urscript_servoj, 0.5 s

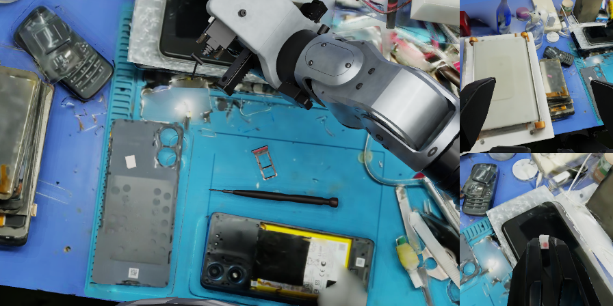R joints -66 -43 49 -1 64 45 5, 336 -3 90, 42 61 -67, 79 -61 -5, 7. L joints 61 56 110 -32 -83 63 -47, 150 288 272, 77 -27 -58, -32 -95 2, 82. Camera 147 -5 860, 9 -1 -100, 2 -100 1
servoj([-1.1499, -0.7420, 0.8511, -0.0248, 1.1093, 0.7907, 0.0839]) # right
rq_move(234) # right
servoj([1.0564, 0.9790, 1.9155, -0.5516, -1.4552, 1.0986, -0.8161]) # left
rq_move(0) # left

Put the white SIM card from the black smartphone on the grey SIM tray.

servoj([-1.0659, -0.8390, 0.9923, 0.0971, 0.7054, 0.2931, 0.6211]) # right
rq_move(245) # right
